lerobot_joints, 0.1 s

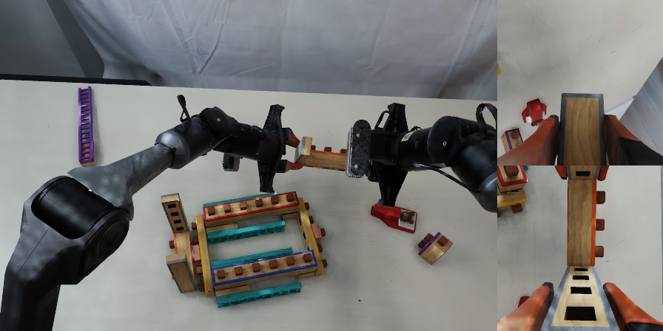R joints 8 93 -67 17 42 -91, 393 -200 193, 47 24 -85, 88 -10 46, 31. L joints -22 131 -98 -59 36 -62, 443 -82 123, 27 -72 -65, 88 -9 46, 31. Camera -7 -9 758, 55 3 -83, 5 -100 0
{"right_j1.pos": 7.8, "right_j2.pos": 92.7, "right_j3.pos": -67.1, "right_j4.pos": 17.5, "right_j5.pos": 41.7, "right_j6.pos": -90.6, "right_grip.pos": 31, "left_j1.pos": -21.9, "left_j2.pos": 130.8, "left_j3.pos": -98.2, "left_j4.pos": -59.4, "left_j5.pos": 36.2, "left_j6.pos": -62.1, "left_grip.pos": 31}

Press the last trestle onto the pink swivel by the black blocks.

{"right_j1.pos": 7.8, "right_j2.pos": 92.7, "right_j3.pos": -67.0, "right_j4.pos": 17.6, "right_j5.pos": 41.5, "right_j6.pos": -90.8, "right_grip.pos": 0, "left_j1.pos": -21.9, "left_j2.pos": 130.8, "left_j3.pos": -98.2, "left_j4.pos": -59.4, "left_j5.pos": 36.1, "left_j6.pos": -62.1, "left_grip.pos": 0}
